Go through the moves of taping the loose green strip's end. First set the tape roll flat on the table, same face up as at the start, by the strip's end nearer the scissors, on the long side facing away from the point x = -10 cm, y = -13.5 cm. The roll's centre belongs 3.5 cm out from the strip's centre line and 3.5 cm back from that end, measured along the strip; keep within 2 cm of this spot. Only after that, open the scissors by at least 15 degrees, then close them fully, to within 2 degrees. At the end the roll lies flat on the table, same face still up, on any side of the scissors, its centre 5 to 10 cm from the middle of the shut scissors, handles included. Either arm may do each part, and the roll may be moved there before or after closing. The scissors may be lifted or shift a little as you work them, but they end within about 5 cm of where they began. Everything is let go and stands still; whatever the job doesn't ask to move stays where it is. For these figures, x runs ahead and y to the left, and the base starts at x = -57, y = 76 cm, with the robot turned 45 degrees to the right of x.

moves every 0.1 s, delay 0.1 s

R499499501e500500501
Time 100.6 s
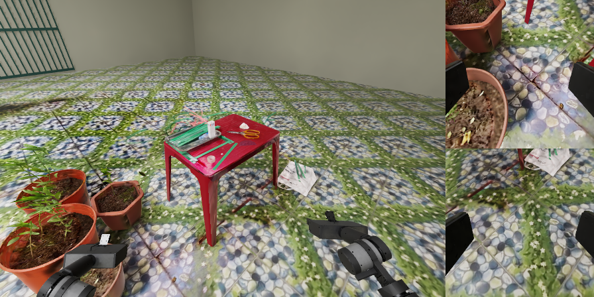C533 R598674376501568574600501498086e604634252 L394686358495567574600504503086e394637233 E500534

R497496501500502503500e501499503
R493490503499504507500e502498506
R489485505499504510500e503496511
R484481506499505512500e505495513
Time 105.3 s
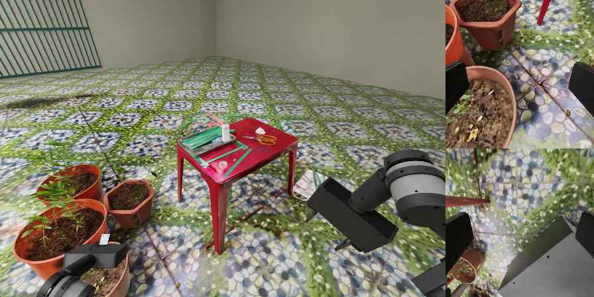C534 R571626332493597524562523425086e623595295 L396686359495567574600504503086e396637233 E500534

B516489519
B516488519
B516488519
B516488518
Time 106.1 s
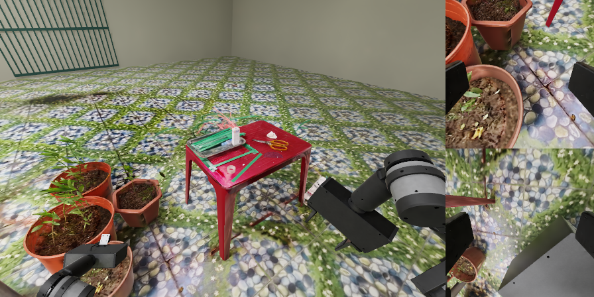C534 R571623332494597524562523425086e622592295 L396683361496567574600504502086e395634235 E500534

B516489519
B516489519
B516488518
B516488518
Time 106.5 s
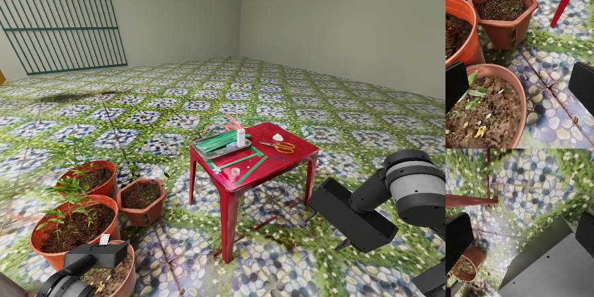C534 R571627331494597524562523425086e622596294 L396687359496567574600504503086e395638233 E500534

B516488518
B516489518
B516489519
B515489519
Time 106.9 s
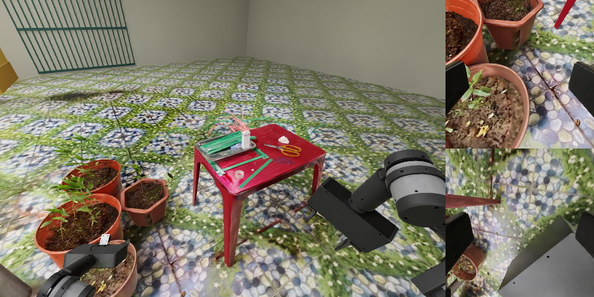C534 R571624332493597524562523425086e622593295 L396684359495567574600504503086e395635234 E500534

B515489519
B515488519
B516488519
B516488518
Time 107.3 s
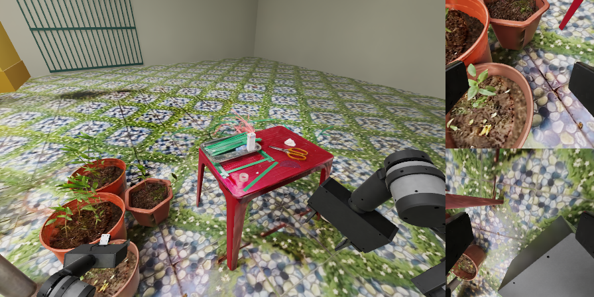C533 R570623331493597524562523425086e621593294 L395684358495567574600504503086e394634233 E500534

B516489518
B516489518
B515489518
B515489519
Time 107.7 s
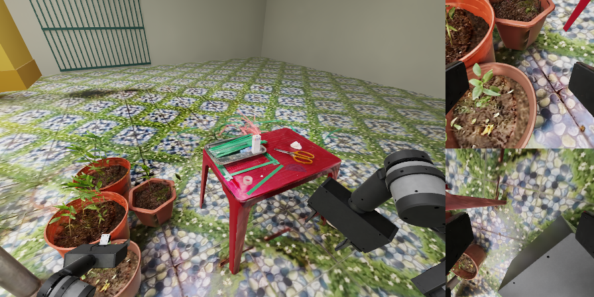C534 R573626331493597524564523427086e625595296 L398686354494567574600504505086e400637229 E500534

B515488519
B516488519
B516488518
B516488518
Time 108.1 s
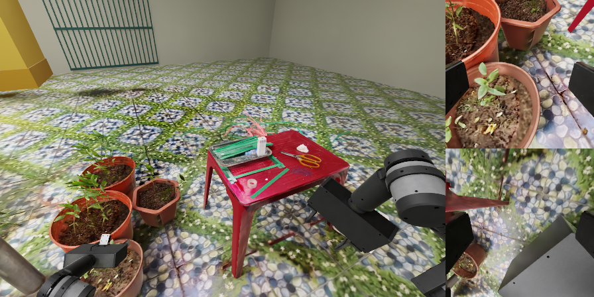C535 R574628329493597524563523426086e625597293 L398688355495567574600504504086e399638230 E500534

B516489518
B515489519
B515489519
B515489519
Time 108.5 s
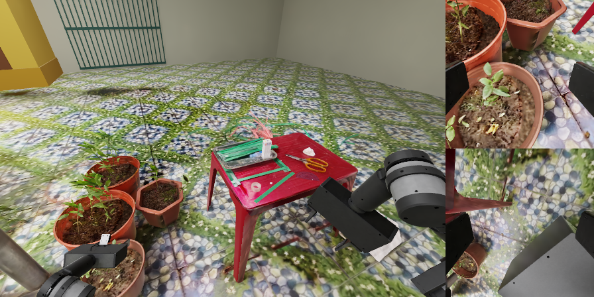C533 R572624328493597524562523425086e624593292 L397684355495567574600504503086e397635230 E500534

B516488519
B516488518
B516488518
B516488518
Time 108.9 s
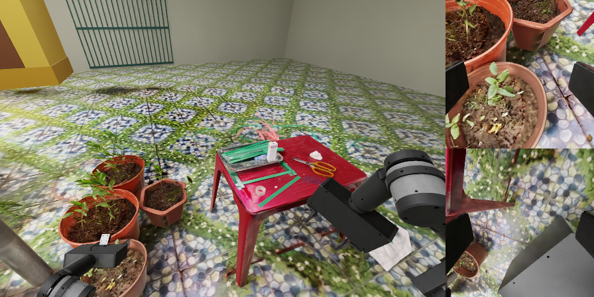C534 R570623331493597524563523425086e621593294 L395683357495567574600504503086e395634232 E500534

B515489518
B515489519
B515489519
B515489519
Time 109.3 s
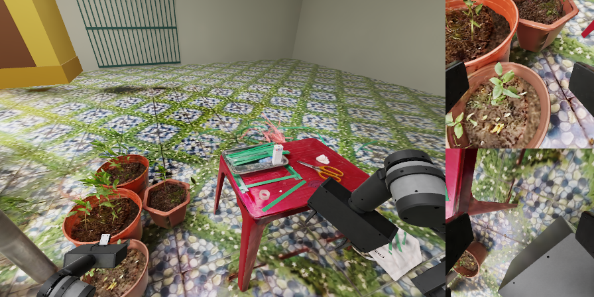C534 R571625332493597524563523426086e623594295 L396685357495567574600504504086e397636232 E500534

B515488518
B516488518
B516488519
B516488519
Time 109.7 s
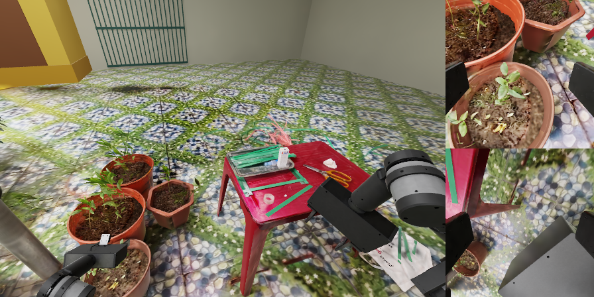C534 R574627337493597524563523426086e625596301 L398687362494567574600504504086e399638236 E500534

B516489519
B515489519
B515489518
B515489518
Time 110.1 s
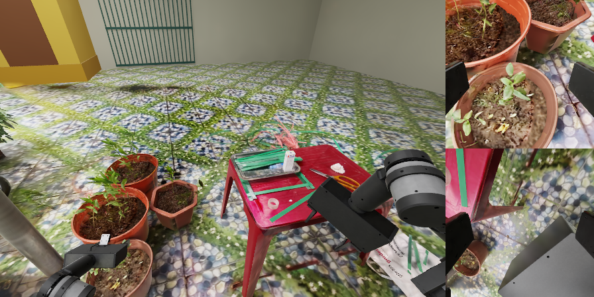C534 R571630332493597524563523426086e622599295 L395690358495567574600504504086e396641233 E500534

B515488518
B515488518
B515488519
B515489519
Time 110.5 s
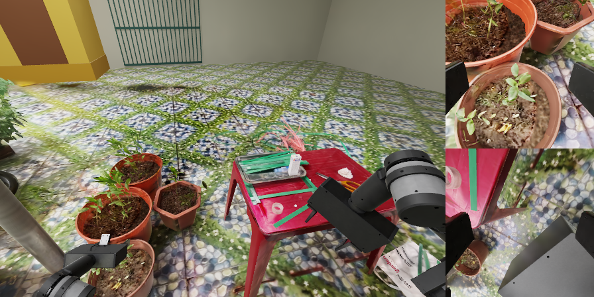C534 R570624331494597524562523425086e621593293 L395684359496567574600504502086e393635234 E500534

B515489519
B515489518
B516489518
B516488518
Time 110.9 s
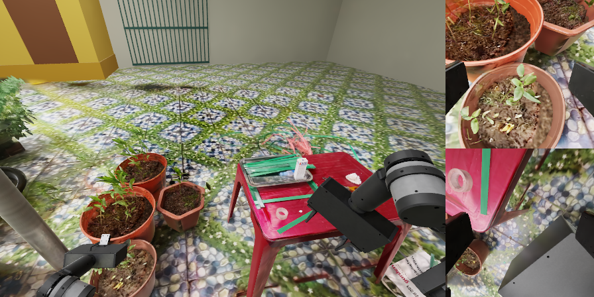C534 R569625330494597524562523425086e620594293 L395685359496567574600504502086e393636234 E500534

B516488518
B516489519
B515489519
B515489519
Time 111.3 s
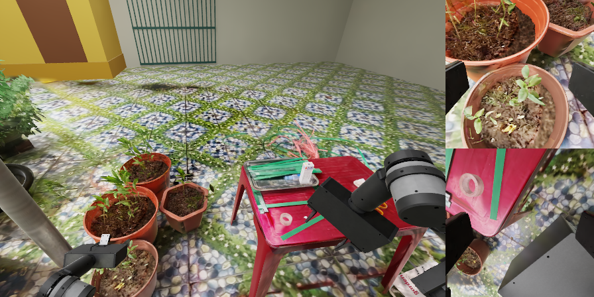C534 R569622334493597524563523426086e620592298 L394683360495567574600504504086e394633235 E500534

B515489519
B516489519
B516489518
B516490518
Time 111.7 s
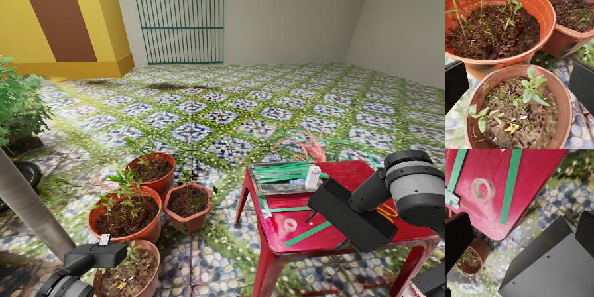C534 R571624329493597524563523426086e623593293 L396684354494567574600504504086e397635229 E500534

B516490518
B516490518
B516490519
B517490519
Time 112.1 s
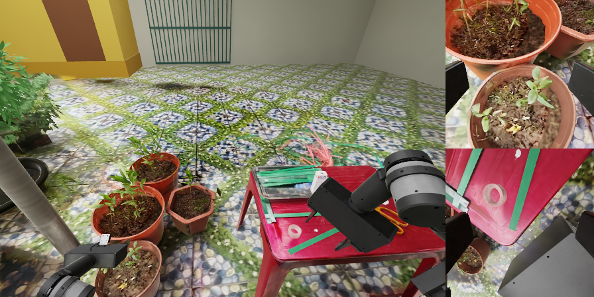C533 R573625329493597524563523426086e625594293 L398685355495567574600504504086e399636230 E500534

B517490519
B517490518
B517490518
B516490518
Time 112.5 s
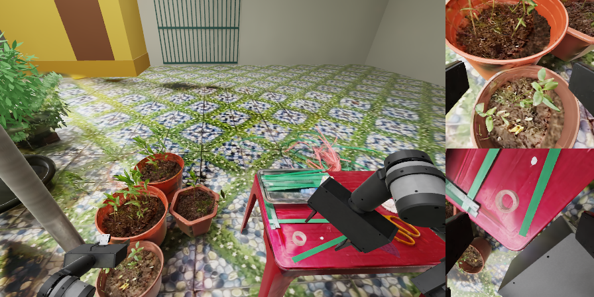C533 R570629332493597524562523425086e621598295 L395689359495567574600504503086e394640234 E500534

B516490518
B512493514
B508496509
hold
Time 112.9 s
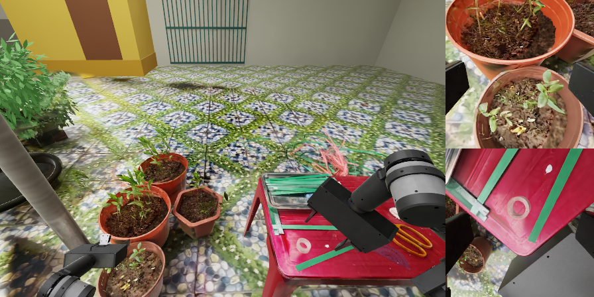C534 R568626327493597524563523426086e620595290 L393686353495567574600504504086e394637227 E500534

hold
hold
hold
hold
E239534
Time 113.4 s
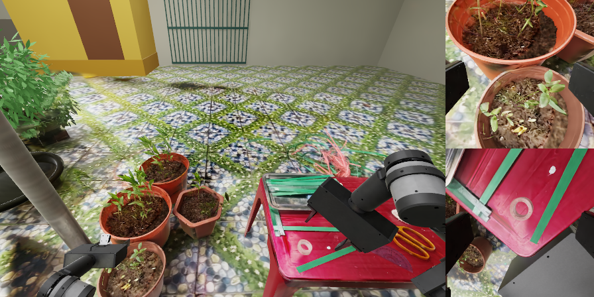C534 R568626326493597524563523426086e620595290 L393686353495567574600504504086e393637227 E495535

E239534
E280514
E351501
E422500
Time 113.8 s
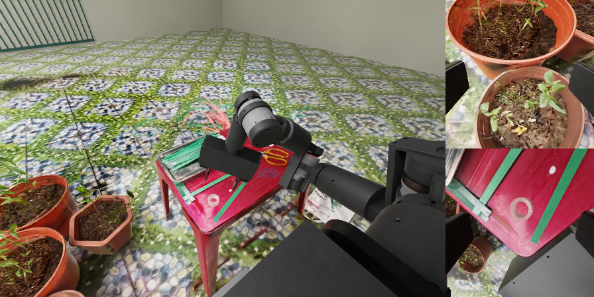C540 R501621353481597515595523476086e564590353 L344681271453567557579504561086e417631170 E461540

E479500
hold
hold
R498504500499503499500e498501498
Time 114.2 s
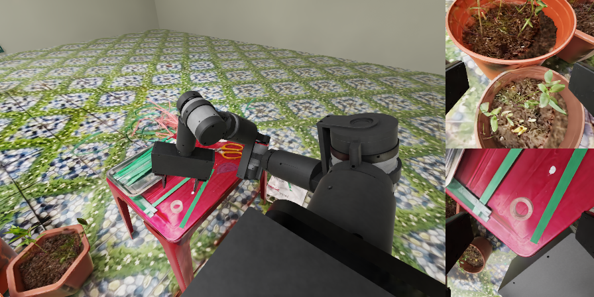C541 R471623343477597510597523503086e532593360 L342683222439567542559504581086e440634144 E448540

R493513500495510496500e492503494
R489524499492518492500e486506488
R487533497491523489500e482507484
R489536495492524488500e482507483
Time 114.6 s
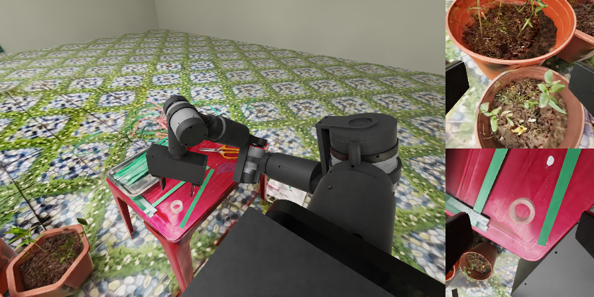C541 R468630343487599505597514482086e528594357 L342683222439567542559504581086e440634144 E448540

R493531495495520490500e485506485
R497520497497512493500e491504490
R499508498499505497500e496502496
hold
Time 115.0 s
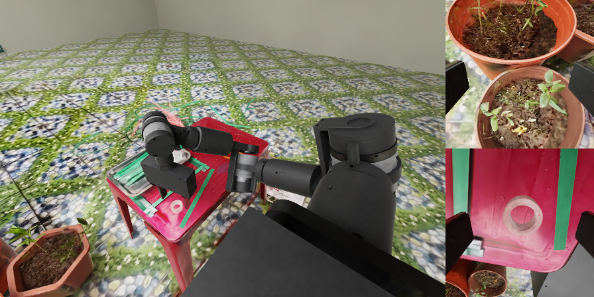C541 R466641342500600500591500458086e523596352 L342683222439567542559504581086e440634144 E448540

hold
hold
hold
R500505500500500501472
R500510500500499501472
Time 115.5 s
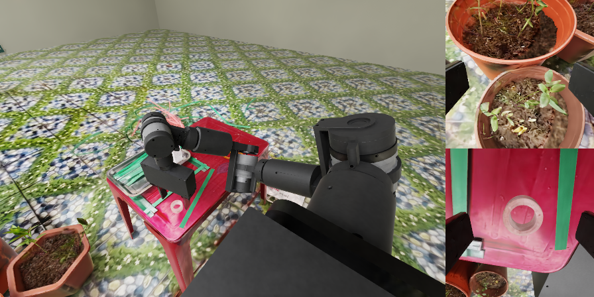C541 R466642341500600500590500457078e523596352 L342683222439567542559504581086e440634144 E448540

R499512500500500500489
R499510500
R500509500e501510493
R500508500e501511492
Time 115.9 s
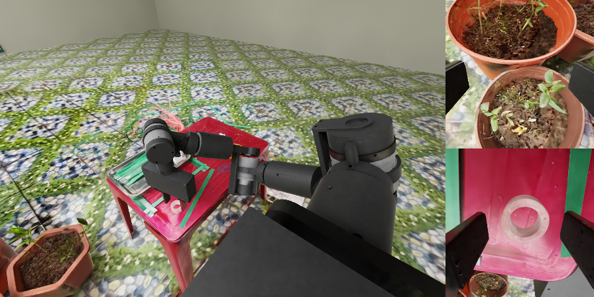C541 R465646341500600500590501457060e524598351 L342683222439567542559504581086e440634144 E448540

R500508499
R500504500500499500474
R500501500500499500474
R500500500500500500490
